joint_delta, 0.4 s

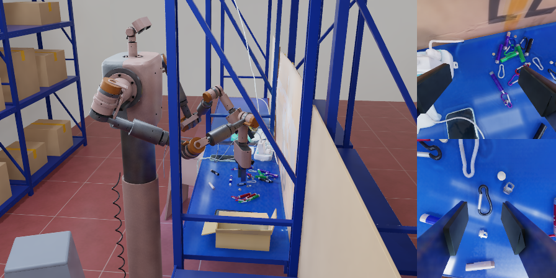R joints 154 -104 -133 -46 33 103 22, 491 -25 43, 0 0 -100, 34 -94 0, 36. L joints -112 -85 140 -120 1 101 -36, 519 192 154, 55 -16 -82, -27 -96 1, 78. Camera 518 -1777 867, -10 93 -34, 99 10 0

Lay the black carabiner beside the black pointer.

R481508499488495497522498 L500500500500500500500499
